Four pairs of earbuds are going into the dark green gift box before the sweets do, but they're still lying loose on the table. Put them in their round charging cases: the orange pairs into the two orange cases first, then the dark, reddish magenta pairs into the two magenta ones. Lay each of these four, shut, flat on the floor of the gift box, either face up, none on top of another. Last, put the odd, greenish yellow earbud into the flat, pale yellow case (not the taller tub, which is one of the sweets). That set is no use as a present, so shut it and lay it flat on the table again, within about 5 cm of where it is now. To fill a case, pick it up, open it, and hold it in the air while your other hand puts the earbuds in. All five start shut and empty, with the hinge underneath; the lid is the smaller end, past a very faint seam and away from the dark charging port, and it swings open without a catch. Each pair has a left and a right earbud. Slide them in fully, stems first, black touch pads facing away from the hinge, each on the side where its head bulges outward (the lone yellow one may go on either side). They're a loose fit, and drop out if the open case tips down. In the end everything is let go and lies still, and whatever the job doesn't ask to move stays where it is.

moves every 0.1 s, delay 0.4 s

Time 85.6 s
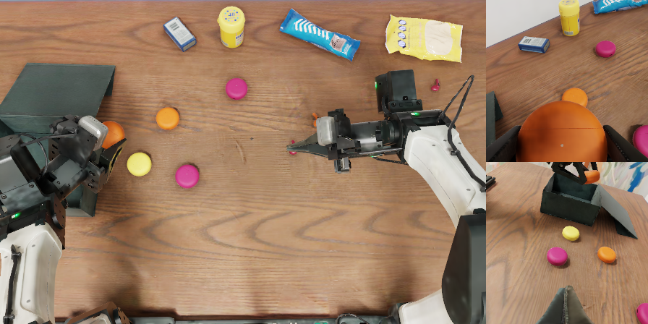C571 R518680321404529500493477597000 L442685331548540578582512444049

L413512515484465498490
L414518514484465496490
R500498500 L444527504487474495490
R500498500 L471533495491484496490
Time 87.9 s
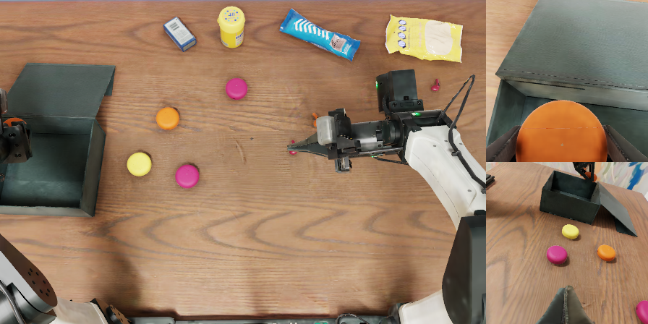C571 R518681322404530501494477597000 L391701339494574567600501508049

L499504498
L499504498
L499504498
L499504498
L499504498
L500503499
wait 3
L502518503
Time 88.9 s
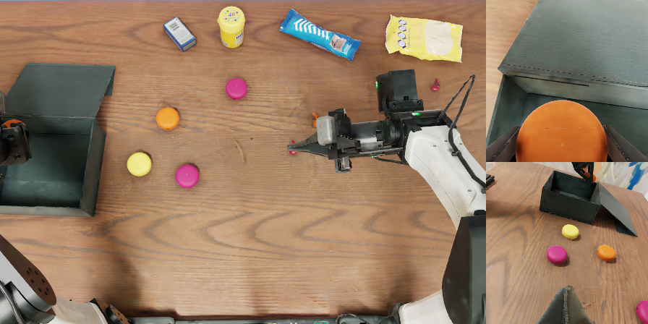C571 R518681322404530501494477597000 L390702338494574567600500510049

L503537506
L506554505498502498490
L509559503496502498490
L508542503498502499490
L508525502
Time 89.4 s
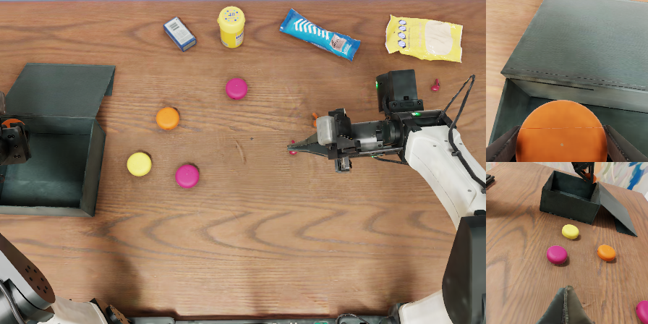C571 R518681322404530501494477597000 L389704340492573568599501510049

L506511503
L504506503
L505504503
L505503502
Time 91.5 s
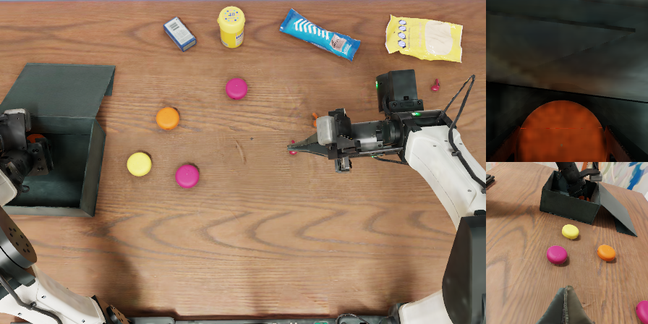C571 R518680322404530501494477597000 L391724340495574567600499509058

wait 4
L499485495501500501500
L499471490502499502500
L494447494504500504500
L487426502508500507500
L485418504509500508500
L485415504509500508500
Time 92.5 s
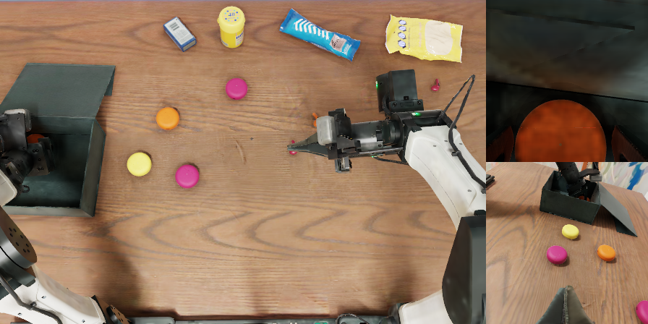C571 R518680322404530501494477597000 L391724340495575566600499509063

L500426504508501506500
L512437508507501505500
L540463508504502502500
L564484508501502500500
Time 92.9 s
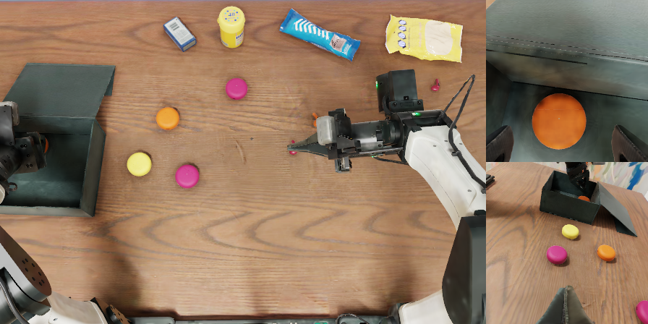C571 R518680322404530501494477597000 L392708337494575566600499510063

L575496508501500499505
L572501509501497499505
L565505512500494500500
L562510513500493500500
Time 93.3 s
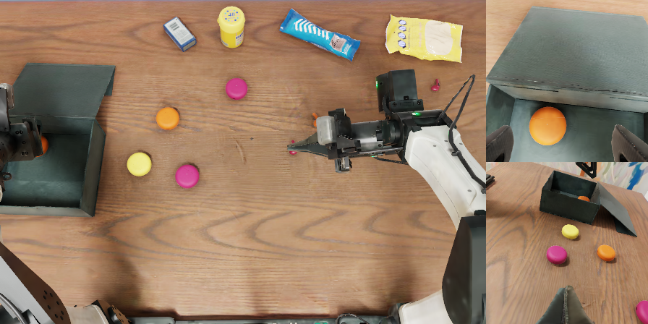C571 R518680322404530501494477597000 L397695338494572569600501507063

L560507520502492500500
L559505526503492500500
L554514529503492500500
L550514535506492500500
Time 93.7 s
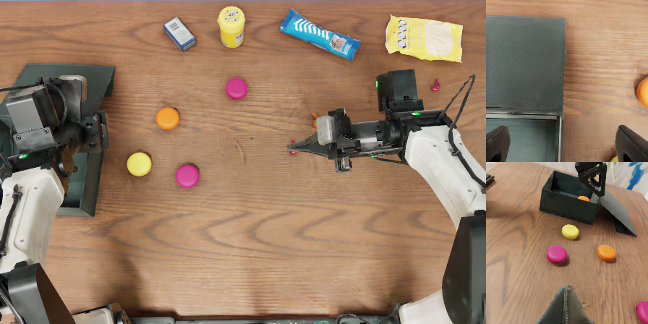C571 R518680322404530501494477597000 L430696344502572569600500498068

L527514531505491500500
L506515523503492501500
L491513508501493502500
L489512498499495502500
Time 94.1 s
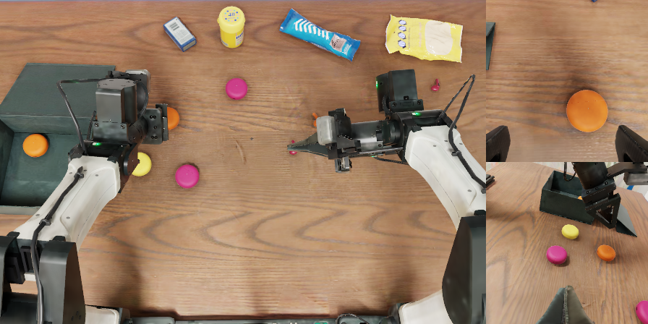C571 R518680322404530501494477597000 L454703351504572570600499496068

L490505496499496502500
L491505496499496502500
L491501499500497502500
L492501499500497502500
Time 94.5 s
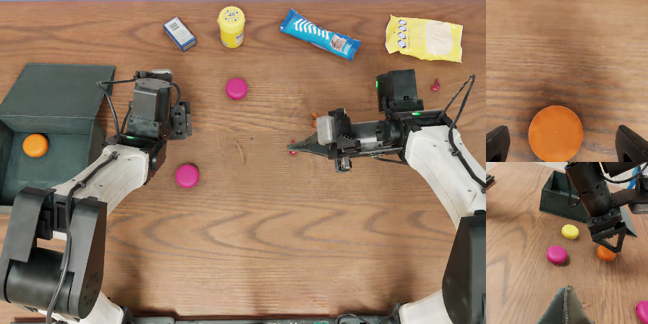C571 R518680322404530501494477597000 L461711355501572570600499499068

L492501499500497502500
L492500499500497502500
L492500500500497502500
L492500500500497502500
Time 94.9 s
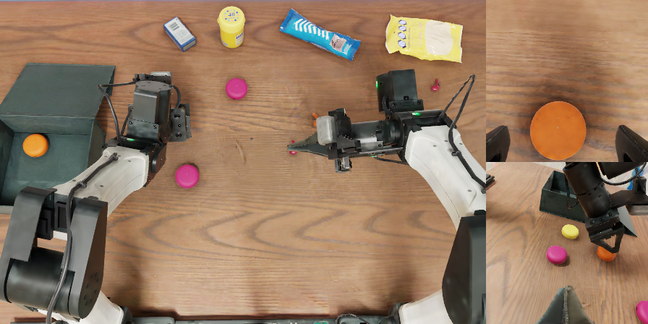C571 R518680322404530501494477597000 L460713354500572569600499501068

L493500500500497502500
L493500500500497502500
L492500500500497502500
L492500500500497502500
L492500500
L493500500
L492500500
L492500500
L492500500
L493500500
L493500500
L494500500
L495500500
L495500500
L496500500
L496500500
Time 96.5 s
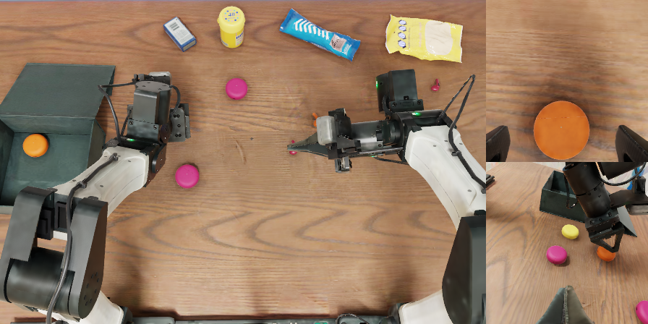C571 R518680322404530501494477597000 L459713354499572569600499502068

L496500500
L498510498
L500520497500497501500
L499529500499497501500
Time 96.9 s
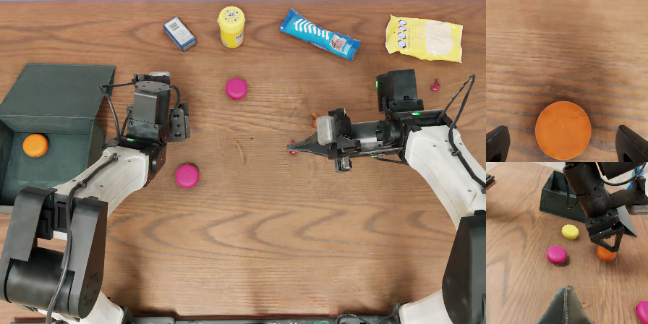C571 R518680322404530501494477597000 L459713354499572569600500502068

L498533504498497501500
L499525506
L499518505
L499506505
L499500504
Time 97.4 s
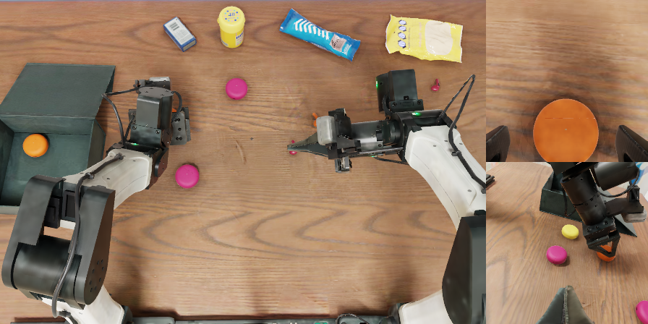C571 R518680322404530501494477597000 L459717355497572570600500504068

L499498504
L499498504
L499498504
L499498504
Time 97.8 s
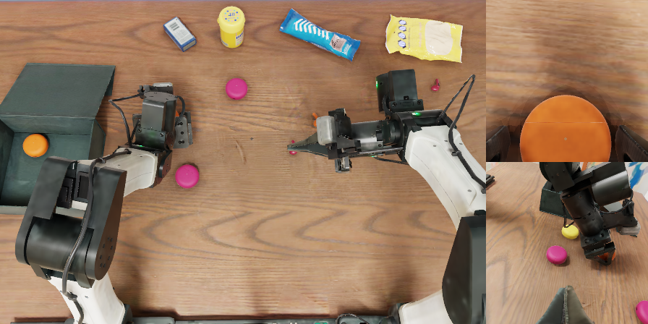C571 R518680322404530501494477597000 L458725355496573568600501505068

L499498504
L499498503
L500498503
L500498503
L500498503
L500498503
L500498503
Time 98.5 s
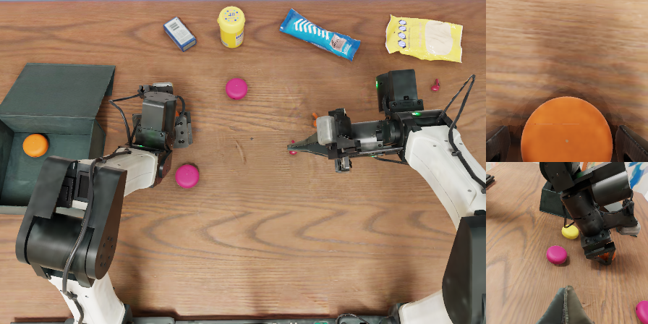C571 R518680322404530501494477597000 L458725356496573568600501505068

L500498503
L500498503
L501498502
L501498501
L501498501
L500498501
L500498501
L501498501
L501498501
L501498501
L500498501
L500498501
L501498501501500500492
L501498501501500500492
L500498501501500500484
L500498501501500500484
L500498501500500500484
